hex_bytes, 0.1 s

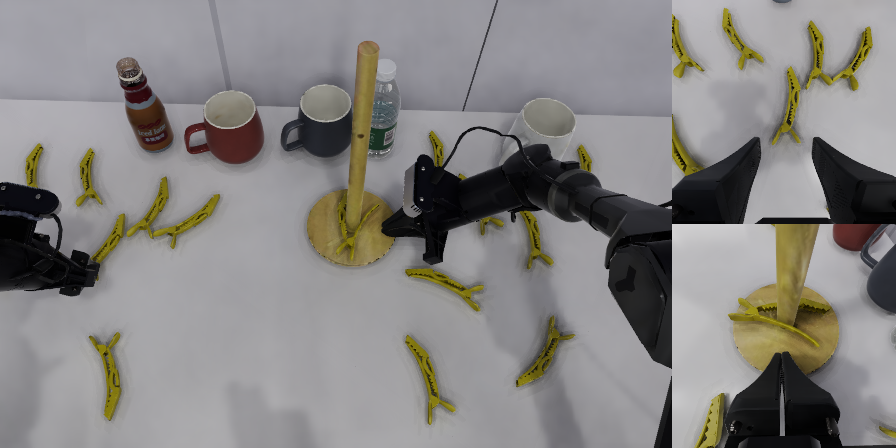R 95 672 413, -72 69 9, 9 -3 100, 0. L -341 648 334, 12 88 45, 97 -1 -24, 53. Camera 695, 2 85 53, 100 -2 0

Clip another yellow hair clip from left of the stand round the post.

800800800800800800FFF7E97FA8588067FF7F773C
